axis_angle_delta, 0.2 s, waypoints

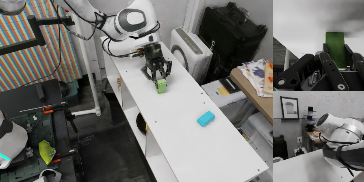R 612 60 336, 1 -71 -70, 100 1 1, 32. Camera 339 -445 974, 20 61 -77, 95 -31 0

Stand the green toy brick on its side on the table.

position: -0.1 0.1 -0.2; rotation: 0.37 0.93 0.03 0.7; gripper: 0.6
